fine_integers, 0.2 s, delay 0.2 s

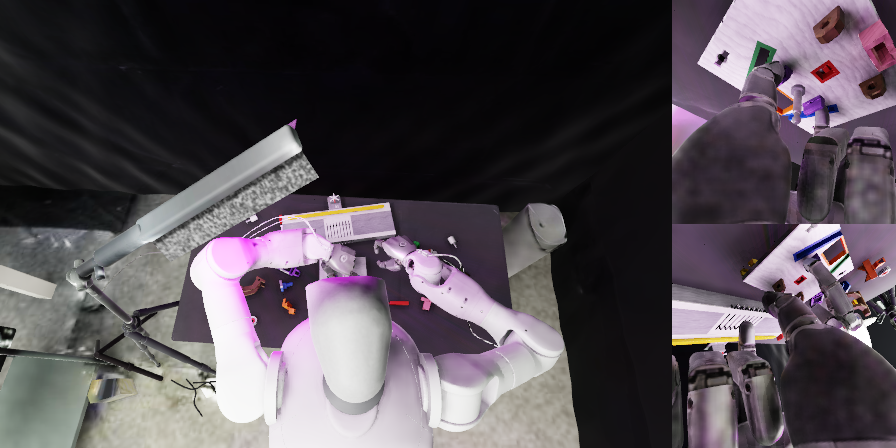R 406 -103 123, 6 37 -93, -99 -12 -11, 25, tips -43 -79 197, -42 -111 197, -26 -79 97, -5 -80 91, 14 -85 82. L 360 19 59, 0 -1 -100, 4 -100 1, 54, tips -48 71 195, -49 139 196, -22 83 95, -3 85 90, 15 90 78. Camera 7 29 1301, 40 1 -91, 1 -100 -1
40573,-10259,12328,-21161,18342,2872,2486,-4330,-7866,19722,-4248,-11128,19749,-2552,-7869,9702,-452,-8040,9083,1398,-8472,8178,36016,1875,5859,31299,563,-44,5444,-4775,7144,19525,-4854,13858,19573,-2221,8329,9534,-312,8499,8966,1540,8989,7810

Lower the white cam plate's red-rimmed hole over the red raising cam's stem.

40583,-10280,12313,-21163,18359,2865,2653,-4299,-7931,19701,-4223,-11044,19721,-2552,-7868,9703,-451,-8039,9084,1398,-8472,8178,36003,1878,5347,31302,563,-19,1086,-4772,7144,19524,-4851,13851,19573,-2222,8330,9533,-311,8499,8966,1540,8989,7810
